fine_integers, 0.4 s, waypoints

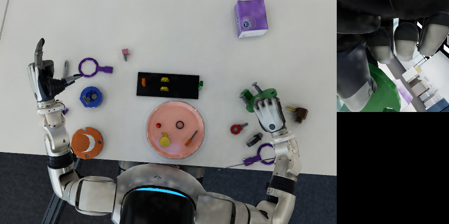R 298 -289 107, 65 -27 -71, -62 -73 -29, 9, tips -9 -87 121, -11 -108 121, -1 -82 78, 13 -84 73, 29 -88 66. L 305 279 270, 79 -61 4, 48 66 57, 86, tips 8 31 132, 5 148 130, 20 80 82, 32 82 74, 44 86 63. Camera 132 -11 899, 12 2 -99, 13 -99 0
29751,-28887,10749,-26483,11580,-12016,864,-868,-8661,12091,-1108,-10772,12076,-126,-8227,7784,1313,-8444,7343,2852,-8839,6632,30531,27903,26981,9092,12358,-367,8600,754,3111,13196,534,14761,13009,1951,8012,8250,3209,8236,7422,4431,8576,6320

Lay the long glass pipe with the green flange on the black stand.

27929,-13490,17574,-27536,4919,-12473,0,-867,-8662,12091,-1107,-10763,12072,-126,-8227,7784,1313,-8444,7341,2852,-8839,6632,30526,27894,26973,9092,12356,-361,8600,753,3111,13196,534,14761,13009,1951,8012,8249,3209,8236,7422,4431,8576,6321
